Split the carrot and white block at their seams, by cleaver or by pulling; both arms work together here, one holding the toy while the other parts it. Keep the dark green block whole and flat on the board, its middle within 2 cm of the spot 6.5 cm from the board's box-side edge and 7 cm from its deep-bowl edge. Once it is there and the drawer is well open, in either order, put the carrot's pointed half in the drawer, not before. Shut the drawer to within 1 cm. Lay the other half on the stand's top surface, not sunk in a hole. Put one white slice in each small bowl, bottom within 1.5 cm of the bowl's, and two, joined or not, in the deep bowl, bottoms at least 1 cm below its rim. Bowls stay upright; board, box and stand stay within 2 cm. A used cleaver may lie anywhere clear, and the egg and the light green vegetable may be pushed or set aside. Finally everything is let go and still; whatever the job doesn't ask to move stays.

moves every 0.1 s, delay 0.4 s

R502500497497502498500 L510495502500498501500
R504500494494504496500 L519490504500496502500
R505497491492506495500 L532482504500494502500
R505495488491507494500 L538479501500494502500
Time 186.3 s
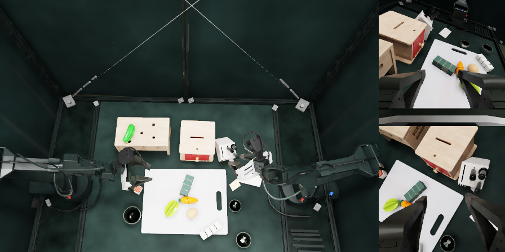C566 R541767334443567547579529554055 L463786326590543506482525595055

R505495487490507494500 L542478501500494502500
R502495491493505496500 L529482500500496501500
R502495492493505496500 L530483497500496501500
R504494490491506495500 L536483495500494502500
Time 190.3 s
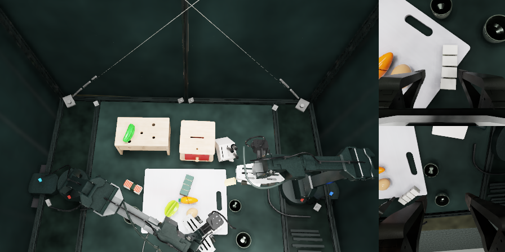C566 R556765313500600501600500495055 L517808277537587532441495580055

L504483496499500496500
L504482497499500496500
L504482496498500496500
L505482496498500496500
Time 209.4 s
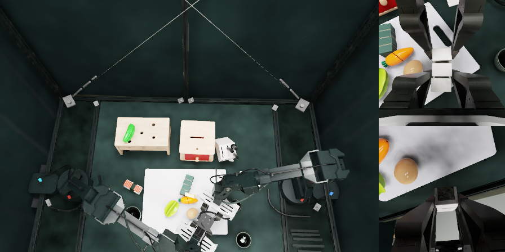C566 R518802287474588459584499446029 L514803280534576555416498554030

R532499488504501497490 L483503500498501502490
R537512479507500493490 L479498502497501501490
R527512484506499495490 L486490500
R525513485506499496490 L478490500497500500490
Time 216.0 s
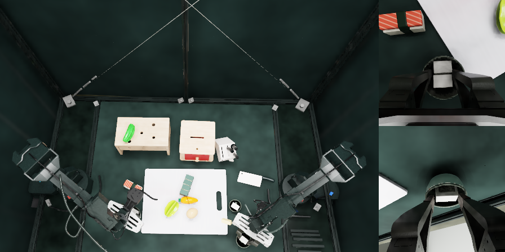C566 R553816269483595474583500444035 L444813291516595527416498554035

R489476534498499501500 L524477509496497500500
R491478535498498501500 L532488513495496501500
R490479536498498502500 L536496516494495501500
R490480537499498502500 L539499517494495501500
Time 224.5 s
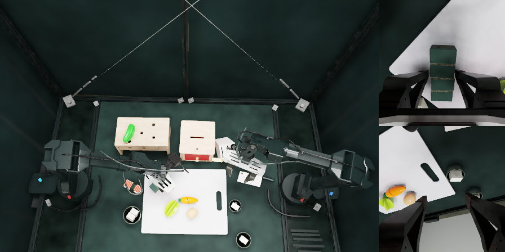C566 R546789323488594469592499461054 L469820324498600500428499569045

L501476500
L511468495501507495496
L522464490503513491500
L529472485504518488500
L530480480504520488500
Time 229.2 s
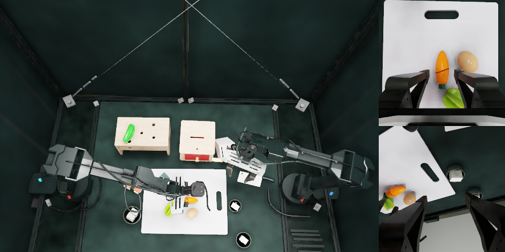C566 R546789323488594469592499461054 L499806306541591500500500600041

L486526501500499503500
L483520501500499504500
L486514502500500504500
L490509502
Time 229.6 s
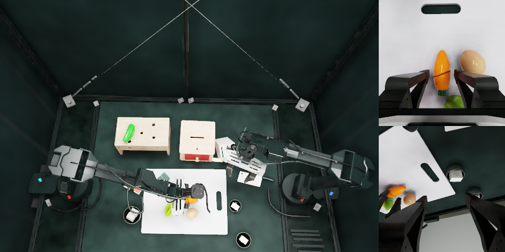C566 R546789323488594469592499461054 L499815306542591500501499600041

L493506501
L495506502
L495505502501499501471
L495505502501499501471
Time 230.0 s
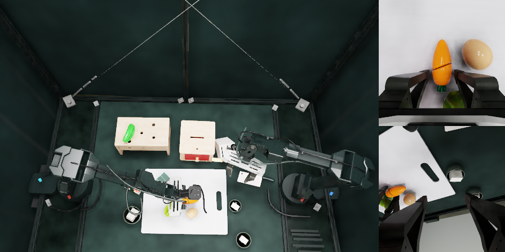C566 R546789323488594469592499461054 L496819306540592500501500600041

L496504501500500501484
L497504500500500501488
L498503500500500501488
L498503500500500501488
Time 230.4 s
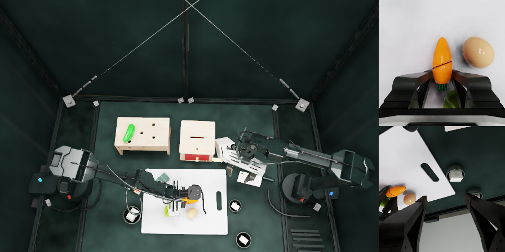C566 R546789323488594469592499461054 L495820306540592500501499600027

R494502503503498499493 L498492500
R489505506507497498493 L498481501
R481507510512495497500 L494468500501496499490
R476508512515494497500 L493458499501493497490
R478507512514494497500 L494458497501493496490
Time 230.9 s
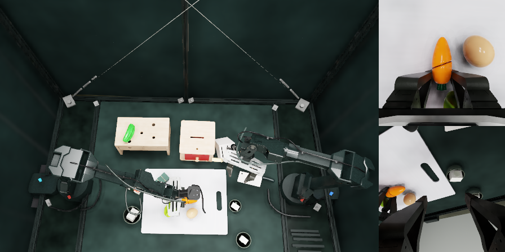C566 R546789323488594470592499461053 L495820306540592500500499600026

R474508514516493497500 L486468497501488495490
R471509517519493496500 L479475498502483493490
R467510519521492496500 L472482497503482493490
R466510519522491496500 L469486498504482494490
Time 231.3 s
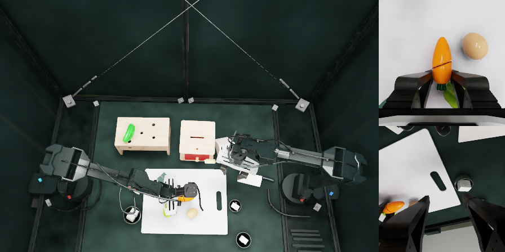C566 R540792326493598482594500466048 L490812307538593504494498600026

R465509520522491496500 L469487498504481495490
R466509520522491496500 L469486500504481495490
R466508520523492497500 L468487500504481496490
R468507519521492497500 L470488500504482496490
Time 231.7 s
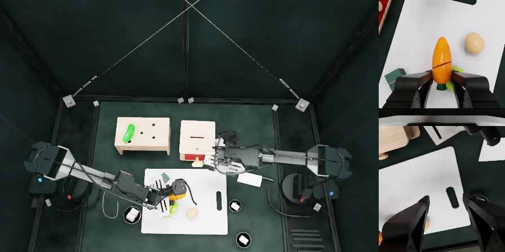C566 R530796332499600503597502475048 L482804306542590514471498596026

R477503513515494498500 L480493501504488497490
R481502511513495499500 L483493501504490497490
R482501511512496500500 L484494501503489498490
R483501510511496499500 L484494500503490498490
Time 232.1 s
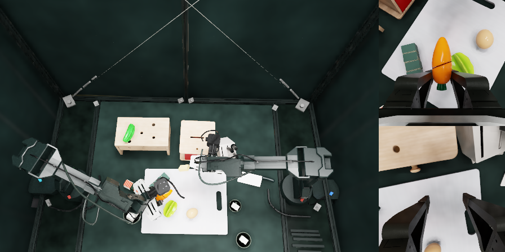C566 R518800338503596529599501486048 L470799305542586528448498585026

R485500508510497500500 L487495500503492498490
R490501506507498500500 L491497500502494499490
R495502504504499501500 L494498501502496499490
R496502502502499502500 L496498501502496499490
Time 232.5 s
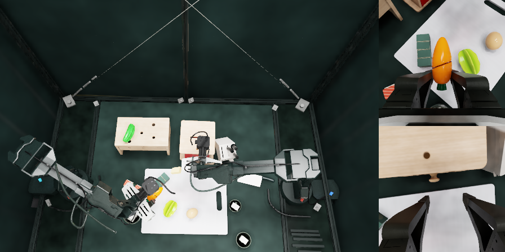C566 R511803342504590543600499493048 L463797304540584536435498576026

R497503502 L496498501502497499490
R499505501 L496499501502497500490
R501506502502500500500 L497499501502497500490
R502503502
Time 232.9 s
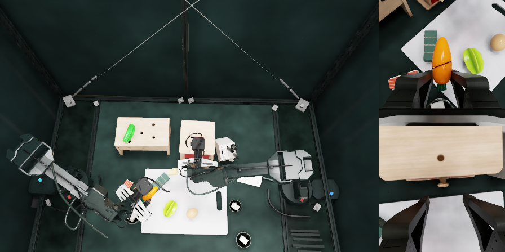C566 R508805344504587548600498495048 L460795304539583540429499571026

R503500502
R502499501
R503499501
R503498501
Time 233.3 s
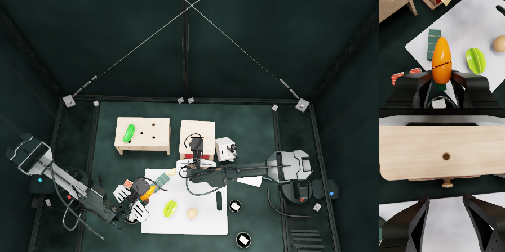C566 R507807344503587549600499495048 L458795304537583542427499568026

R503498501
R502497500
R501496500
R500496500 L501499499
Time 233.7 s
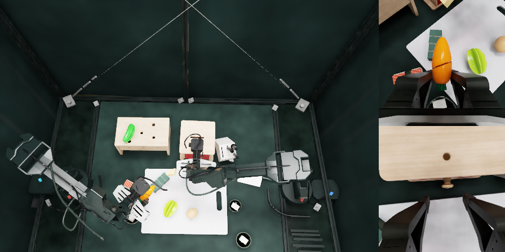C566 R507808344503587549600499495048 L458795304537582543427498568026

R500497500 L501498499
R500498500
L501499499
hold
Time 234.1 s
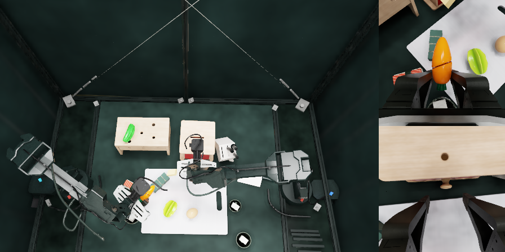C566 R507808344503587550600499495048 L458795305537582543427497568026

hold
hold
R501505503
R501509506
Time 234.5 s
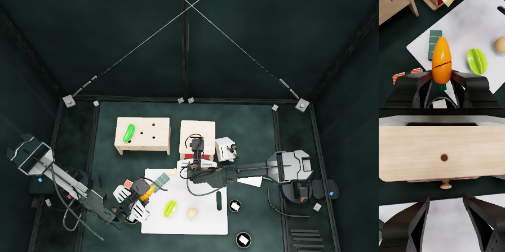C566 R507807344503587550600499495048 L458795304537582543426497568026

R502515510
R502520513
R503521515
R503521514
R502515509
R502510506
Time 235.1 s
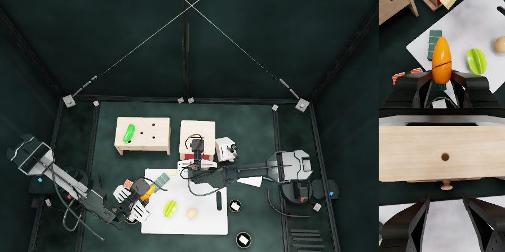C566 R507809344501587550600500497048 L458795304537582543426498568026

R502507504500501498461
R503507504500501498461
R503506504500501498475
R502506504500501499491
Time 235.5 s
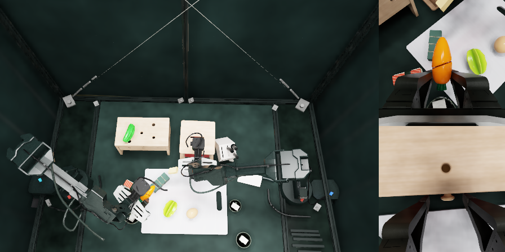C566 R507814348501587550600501497048 L458795304537582543426498568026

R502506504500501499491
R501506503500501499491
R501506493
R500505483
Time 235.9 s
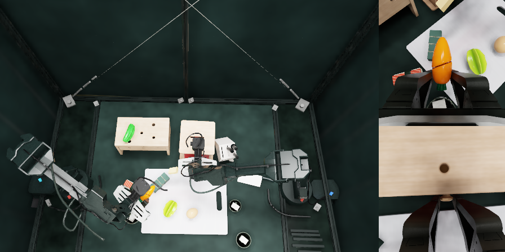C566 R508814348501587550600501496018 L458795304537582543426498568026

R500505470
R499505458
R499506463
R499505462
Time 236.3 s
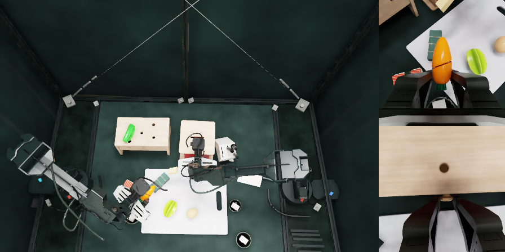C566 R508814348501586551600501496019 L458795304537582543426498568026

R499505459
R499505463
R500505466
R500504470
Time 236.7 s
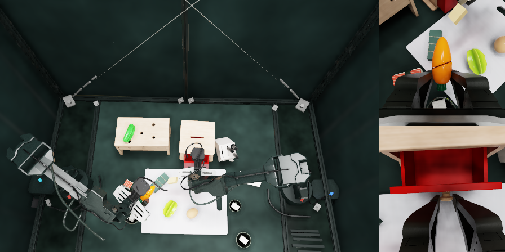C566 R507814337501586552600501496019 L458795304537582543426498568026

R500504478
R501503485
R501503491499500499516
R501504493499500498516
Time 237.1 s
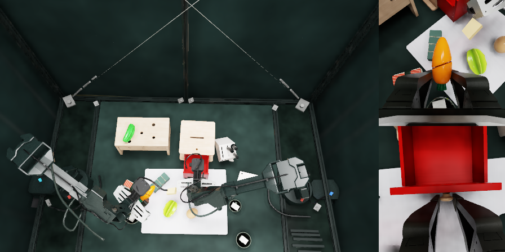C566 R507814327501586551600501496019 L458795304537582543426498568026

R501503494499500499512
R500500496
R499499497
R499499498
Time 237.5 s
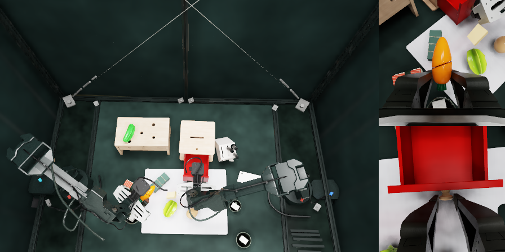C566 R507815323502586551600501495027 L458795304537582543426498568026

R499499499
R498488494
R498478488
R492467488494503501521
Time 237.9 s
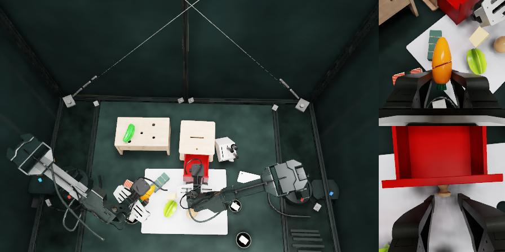C566 R507816322503586550600500495034 L458795304537582543426498568026

R486458492487507502521
R481460502483511503512
R480466512481513504500
R479473514481513504500
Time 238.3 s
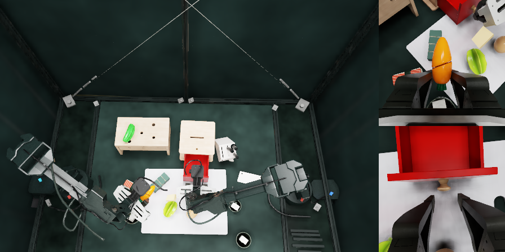C566 R507812320504587550600499494038 L458795304537582543426498568026

R478476512481513505500
R476477509481513505500
R475476508481512506500
R475477506481512507500
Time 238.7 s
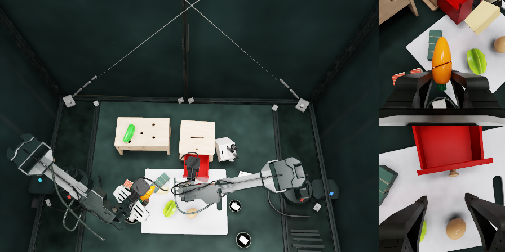C566 R500800319505595531598500482054 L458795304537582543426498568026

R474477504481513507500
R473479502481513508500
R472479500482513509500
R470480497482513510500
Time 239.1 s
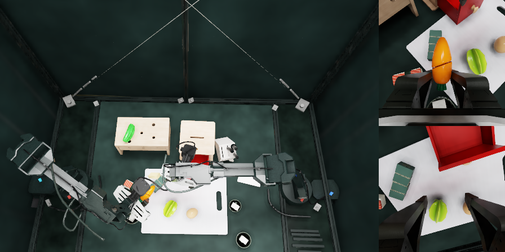C566 R492792321503600508594500467054 L458795304537582543426498568026

R470482494483512511500
R470486490483512511500
R470487488484512512500
R479491493489508509500
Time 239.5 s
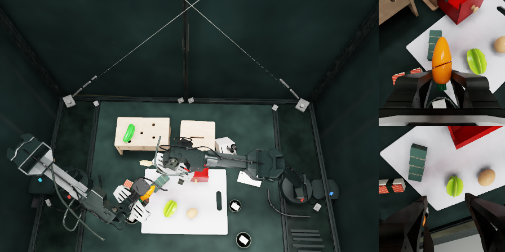C566 R482785321493599486588499452054 L458795304537582543426498568026

R483494493491507508500
R484497491492507508500
R486499491492507507500
R490496492493505506500
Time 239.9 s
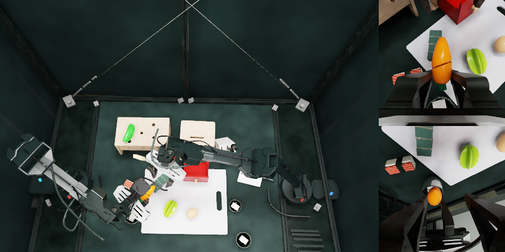C566 R473782317480594471581499441054 L458795304537582543426498568026

R494494493495503505500
R497494494497501503500
R498495496499501503500
R498498495
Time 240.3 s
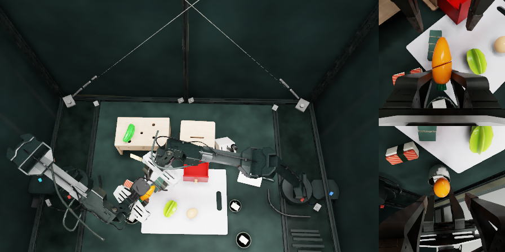C566 R467784314470588464575499434054 L458795304537582543426498568026

R498499494498501502500
R499499493
R500498495
R501497496
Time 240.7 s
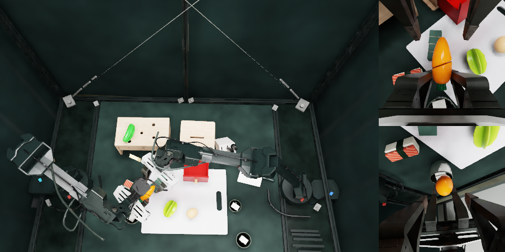C566 R465785313467586462573499432054 L458795304537582543426498568026

R501497498
R501496498
R501496498
R501497498
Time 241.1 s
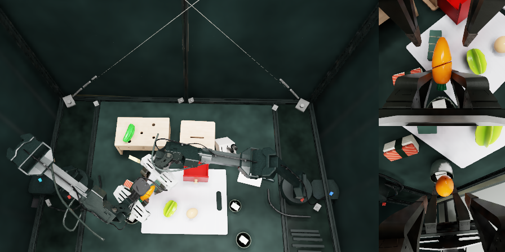C566 R464786312466586462573499432054 L458795304537582543426498568026

R501496498
R501495499
R501495499
R501497500
hold
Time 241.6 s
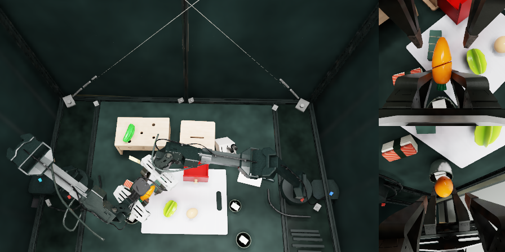C566 R464786311466586461573498432054 L458795304537582543426498568026

hold
hold
R499508500501501501493
R497516500501502501493
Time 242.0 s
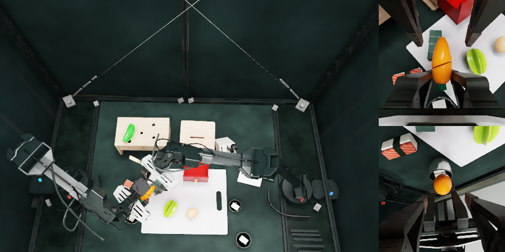C566 R464785311465585461573499432054 L458795304537582543426498568026

R497520499
R498522499
R499514500
R499507501
R500502500
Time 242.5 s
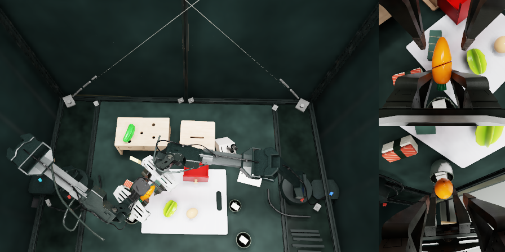C566 R464788311464585462572499430048 L458795304537582543426498568026

hold
hold
hold
R500501500500500500465
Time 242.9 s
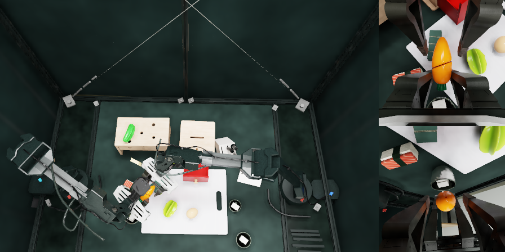C566 R463792311464585462571499430048 L458795304537582543426498568026

R500501500500500500465
R500500500500500500478
R500500500500500500488
R500500500500500500488
R500500500500500500488
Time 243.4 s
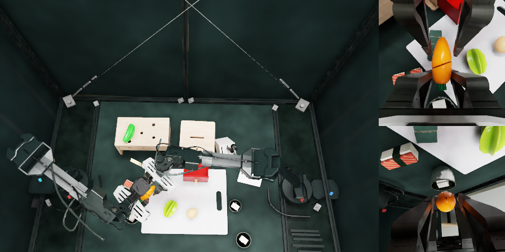C566 R463793311464585463572500430030 L458795304537582543426498568026

R500499500496500504490
R500497499493500507490
R500495500490500510490
R499494499488500512490
R499492499486500513490
R499491498486500513490
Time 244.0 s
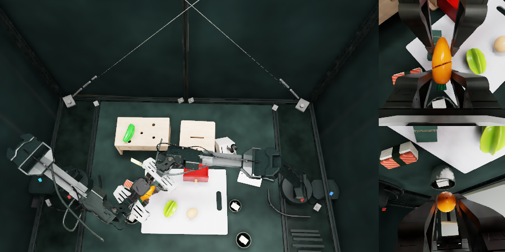C566 R463793311462583460572500430025 L458795304537582543427498568026

R505485504490501509490
R512479511495501505490
R523481518501497500490
R531488521504494497490 L499501501
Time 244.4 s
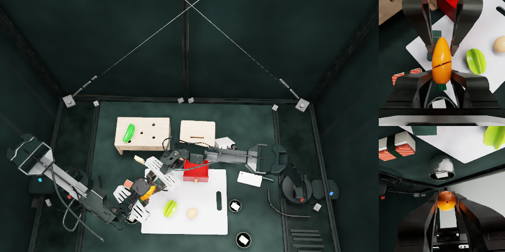C566 R463793311452572449573500431025 L458795304538582543427498568026

R532502525505494495490 L500501501
R533507527508492492490
R534509527511489491490
R533509525513487490490 L496498510500500501490
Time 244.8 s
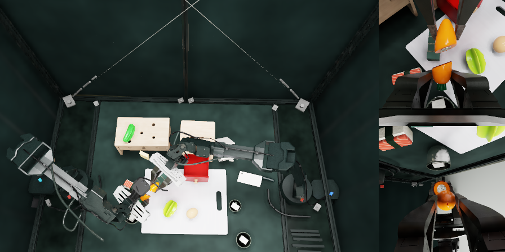C566 R469788314450567445574500433025 L458795304537582543427498568026

R531508524514487490490 L493495519498500502490
R524504522513489492490 L491491531496500502490
R519502520512491494490 L491490537495500503490
R516501517511491496490 L491490539495499503490
